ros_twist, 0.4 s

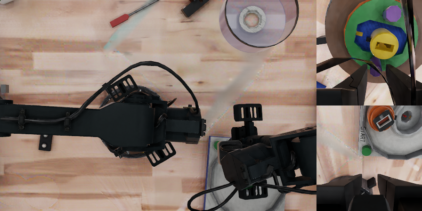R -89 -152 130, -10 32 -94, -99 -5 9, 21. L -25 34 115, 0 -1 -100, 86 51 -1, 20. Camera 4 6 856, 0 0 -100, 1 -100 0

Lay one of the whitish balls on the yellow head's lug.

right_twist: {linear: {x: 0.000, y: 0.000, z: 0.000}, angular: {x: 0.00, y: 0.00, z: 0.00}}
right_gripper: {position: 0.020}
left_twist: {linear: {x: 0.001, y: 0.000, z: 0.020}, angular: {x: -0.01, y: 0.00, z: 0.00}}
left_gripper: {position: 0.017}
